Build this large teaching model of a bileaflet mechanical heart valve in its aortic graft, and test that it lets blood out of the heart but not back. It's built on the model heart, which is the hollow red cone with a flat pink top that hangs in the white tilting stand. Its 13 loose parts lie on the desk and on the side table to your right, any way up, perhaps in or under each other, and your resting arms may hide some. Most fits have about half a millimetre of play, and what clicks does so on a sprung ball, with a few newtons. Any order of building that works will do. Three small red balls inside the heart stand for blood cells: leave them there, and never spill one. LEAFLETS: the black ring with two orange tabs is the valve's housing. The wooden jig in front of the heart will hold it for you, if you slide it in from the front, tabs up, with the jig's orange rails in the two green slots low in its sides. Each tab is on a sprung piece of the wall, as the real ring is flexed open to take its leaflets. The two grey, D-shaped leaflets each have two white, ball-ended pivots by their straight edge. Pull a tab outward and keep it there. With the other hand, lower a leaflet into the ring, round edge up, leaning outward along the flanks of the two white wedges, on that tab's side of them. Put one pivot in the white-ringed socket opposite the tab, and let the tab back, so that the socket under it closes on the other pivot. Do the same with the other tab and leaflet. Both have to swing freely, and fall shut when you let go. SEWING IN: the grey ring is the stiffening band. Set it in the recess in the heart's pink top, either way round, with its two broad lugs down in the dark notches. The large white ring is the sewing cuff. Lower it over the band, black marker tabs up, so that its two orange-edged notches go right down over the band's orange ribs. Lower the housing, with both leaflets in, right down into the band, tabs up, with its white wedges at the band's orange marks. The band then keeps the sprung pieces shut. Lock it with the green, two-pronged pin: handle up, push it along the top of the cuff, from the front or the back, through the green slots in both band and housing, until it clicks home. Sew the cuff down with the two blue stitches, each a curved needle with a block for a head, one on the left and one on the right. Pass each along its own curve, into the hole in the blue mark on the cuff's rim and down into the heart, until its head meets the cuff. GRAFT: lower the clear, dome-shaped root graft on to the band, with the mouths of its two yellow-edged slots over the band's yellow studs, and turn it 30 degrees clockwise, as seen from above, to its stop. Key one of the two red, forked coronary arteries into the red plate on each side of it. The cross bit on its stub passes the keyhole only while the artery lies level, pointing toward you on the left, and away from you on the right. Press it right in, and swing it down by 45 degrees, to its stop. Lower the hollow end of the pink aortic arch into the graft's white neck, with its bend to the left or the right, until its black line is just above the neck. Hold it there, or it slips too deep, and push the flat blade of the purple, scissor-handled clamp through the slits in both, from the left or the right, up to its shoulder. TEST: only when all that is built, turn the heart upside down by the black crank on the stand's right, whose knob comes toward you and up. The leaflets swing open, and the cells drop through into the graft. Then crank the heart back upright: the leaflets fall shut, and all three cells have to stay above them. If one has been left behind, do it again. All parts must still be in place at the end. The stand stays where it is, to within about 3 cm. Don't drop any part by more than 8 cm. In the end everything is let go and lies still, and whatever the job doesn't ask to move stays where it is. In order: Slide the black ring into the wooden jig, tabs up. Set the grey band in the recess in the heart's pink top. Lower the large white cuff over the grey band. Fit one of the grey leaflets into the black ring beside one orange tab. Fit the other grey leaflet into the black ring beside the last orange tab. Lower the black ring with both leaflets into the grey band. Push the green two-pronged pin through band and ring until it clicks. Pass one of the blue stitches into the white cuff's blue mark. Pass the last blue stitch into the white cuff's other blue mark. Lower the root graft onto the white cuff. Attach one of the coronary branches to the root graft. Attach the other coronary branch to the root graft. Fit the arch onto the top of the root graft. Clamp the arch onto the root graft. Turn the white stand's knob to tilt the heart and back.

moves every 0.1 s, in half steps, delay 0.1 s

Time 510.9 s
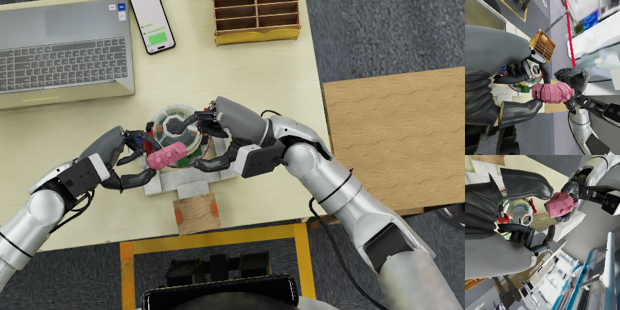C579 R483724298408508462461475588049e570741251 L466729291596513475475503403025e386728226

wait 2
R488498493502502501500
R476498486500504503500
R472500481
R474502485500502500500
R479502488500502500494
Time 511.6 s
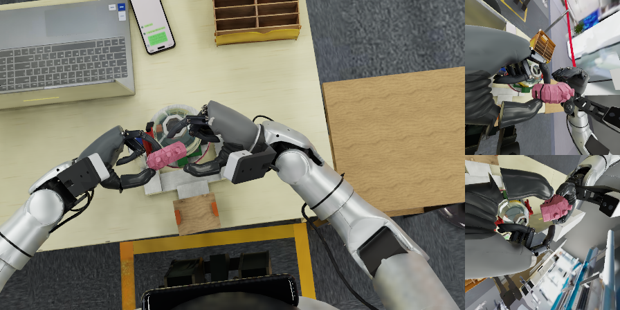C579 R478724296407508464463474589049e567741250 L466729291596513475475502403025e385728226

R481500488500500500494
R489500494
R497500498
hold
hold
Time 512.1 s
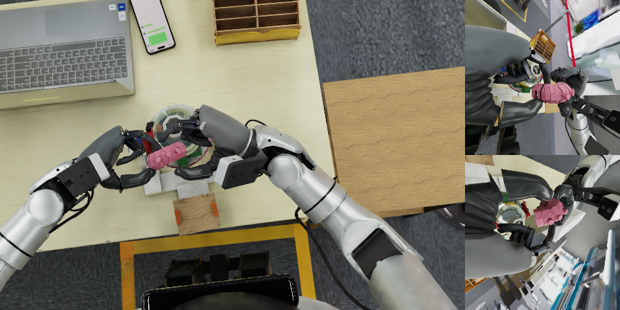C579 R476724294407507464463474589047e566742249 L466729291596513475475502403025e385728226

R498504499500500500495
R497506500500500500495
R497506500
hold
hold
hold
